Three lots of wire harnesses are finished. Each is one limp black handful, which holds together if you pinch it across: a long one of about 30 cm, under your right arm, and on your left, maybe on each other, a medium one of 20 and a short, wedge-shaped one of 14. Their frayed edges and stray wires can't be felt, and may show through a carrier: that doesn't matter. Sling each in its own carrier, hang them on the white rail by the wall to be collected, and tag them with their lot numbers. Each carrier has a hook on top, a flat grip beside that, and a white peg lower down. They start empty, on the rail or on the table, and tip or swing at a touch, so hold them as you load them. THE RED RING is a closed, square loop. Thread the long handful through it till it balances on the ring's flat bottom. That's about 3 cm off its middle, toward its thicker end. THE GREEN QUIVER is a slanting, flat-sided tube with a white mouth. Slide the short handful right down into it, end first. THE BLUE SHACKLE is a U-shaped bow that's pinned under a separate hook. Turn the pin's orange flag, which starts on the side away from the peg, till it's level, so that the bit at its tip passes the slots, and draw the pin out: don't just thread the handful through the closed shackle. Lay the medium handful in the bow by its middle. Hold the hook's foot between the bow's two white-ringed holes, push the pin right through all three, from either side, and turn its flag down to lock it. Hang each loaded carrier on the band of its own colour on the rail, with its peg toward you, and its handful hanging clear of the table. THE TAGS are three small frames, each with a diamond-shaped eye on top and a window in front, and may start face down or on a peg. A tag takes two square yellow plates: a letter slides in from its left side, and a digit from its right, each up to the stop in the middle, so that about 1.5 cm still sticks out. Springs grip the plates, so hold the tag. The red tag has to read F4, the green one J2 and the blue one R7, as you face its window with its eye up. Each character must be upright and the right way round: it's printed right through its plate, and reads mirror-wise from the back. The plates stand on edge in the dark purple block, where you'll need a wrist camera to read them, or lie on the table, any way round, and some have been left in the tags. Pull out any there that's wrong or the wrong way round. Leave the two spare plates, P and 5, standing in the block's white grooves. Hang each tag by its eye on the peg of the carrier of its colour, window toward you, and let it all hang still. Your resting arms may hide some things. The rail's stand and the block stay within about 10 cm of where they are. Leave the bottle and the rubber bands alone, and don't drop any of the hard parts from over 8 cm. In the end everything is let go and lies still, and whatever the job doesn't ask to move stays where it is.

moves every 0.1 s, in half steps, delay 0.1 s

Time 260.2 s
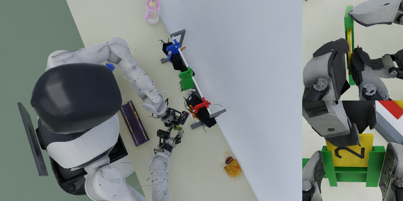C575 R541805289546512588583458462060e508736188 L535805293550578462454487412002e455738378

L503514497
L503512499
R497496503 L500510500
R496494505 L499508502
R496494505 L499508502
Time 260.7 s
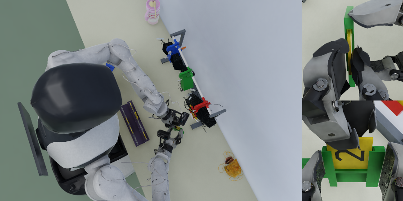C575 R541806288547513587582458462060e508736188 L536806292550577461453486413002e456738377

R496496505 L499508502
R496496505 L498508504
R496494505 L498506504
R498494506 L498506504
R498494506 L498506504
R496494505 L498506504
R496494505 L498506504
R498496506 L498506504
R498496506 L498506504
R498494506 L498506504
R498494506 L498504504500498500515
R498496506 L498500504500498500515
R498498504 L498498504500500500511
L501494507
L492476514
R503502497 L483458519
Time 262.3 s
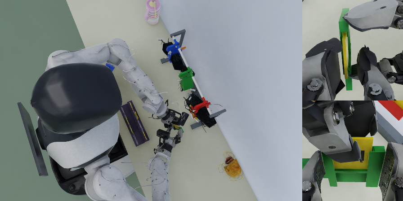C575 R540804290545511588583458463060e508736188 L535806292550577461453486413015e455738378

R508506492 L461460516506508502519
R508506492 L440472509509518504519
R505506493 L450484505507514503512
R504504495 L448494504509514504500
R502502496 L436498503513520505500
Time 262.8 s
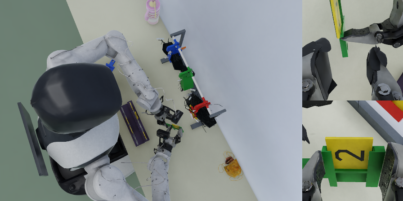C575 R540804290546511588583458463060e508736188 L524800295544581462446490416034e453733385

L427498504512522507500e485490520
L456496501507512503500e486500512
L455500499507512505500
L438504498510518506500
L427506498513522505500
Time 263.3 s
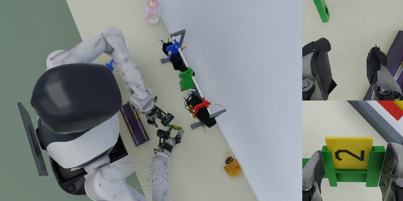C575 R541804289546512588583458462060e508736188 L509800296534587464435494424034e451730388

L458502498507514503500
L459506494507514503500
L444514494511518505500
L427518489512522507500e500508496
L456508492507514505500e497510497
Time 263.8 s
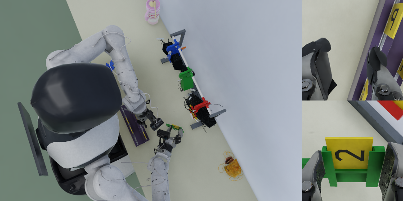C575 R541804289546512588583458462060e508736188 L494803296525592468424498435034e451728389

L456512486505512504500
L443518485510518506500
L432522482512520507500
L457512489507514503500
L464510492505512504500
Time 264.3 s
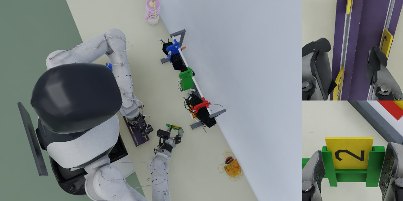C575 R541805289546512588583458462060e508736188 L481808293516595473416499446034e453730386

L468510493506510502500
L467510491506510502500
L473508493506508502500
L478506495504508502500e499512493
L483504495502506501500e498512495
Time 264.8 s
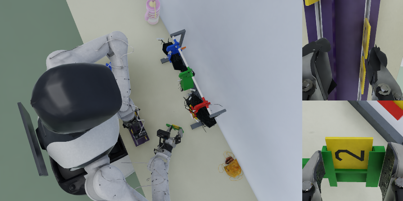C575 R541805289546512588583458462060e508736188 L473811292512597477411500454034e455731384

L483504493501504503500
L484502496503504503500
L484502496
L486504496502504501500
L491502496
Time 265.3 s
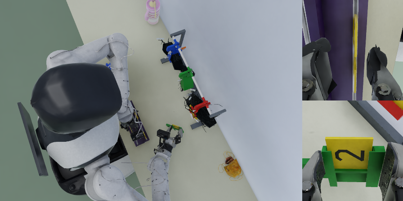C575 R541805289546512588583458462060e508736188 L470812291509597479410499457034e455732382

L495500496
hold
hold
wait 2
L499512497500502500480
L499528493499502502480
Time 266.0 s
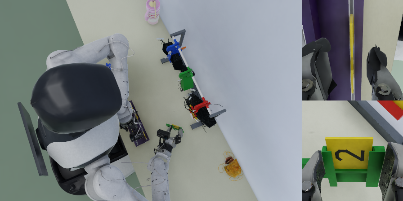C575 R541805289546512588583458462060e508736188 L469812291509597479409499458031e456733382

L500530496499500502487
L501526498
L500522500
L500520500
L502512501
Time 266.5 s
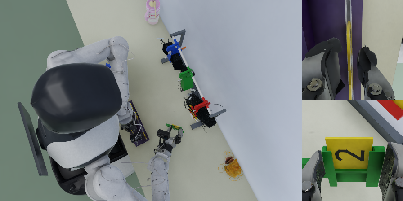C575 R541805289546512588583458462060e508736188 L468818290508597479409499458015e455735380

L502504501
L500502500500500500486
L500502500500500500486
L502500501500500500495
hold
